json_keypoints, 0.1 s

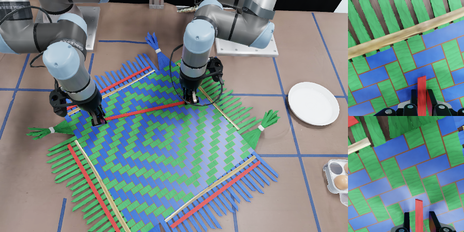R 433 -171 18, -4 13 -99, -97 -26 0, 27. L 353 114 17, 0 0 -100, 97 25 0, 15. Camera 870 14 802, -50 6 -87, 1 100 6
{"right": {"points": [437.8, -187.5, 136.9, 455.9, -165.3, 18.0, 410.1, -177.4, 18.2]}, "left": {"points": [353.8, 113.8, 137.4, 370.3, 118.3, 17.3, 336.6, 109.5, 17.4]}}

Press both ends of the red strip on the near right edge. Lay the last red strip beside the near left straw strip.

{"right": {"points": [437.7, -187.6, 136.9, 455.9, -165.3, 18.0, 410.1, -177.4, 18.2]}, "left": {"points": [354.4, 114.6, 142.4, 363.7, 117.3, 22.3, 344.4, 112.2, 22.4]}}
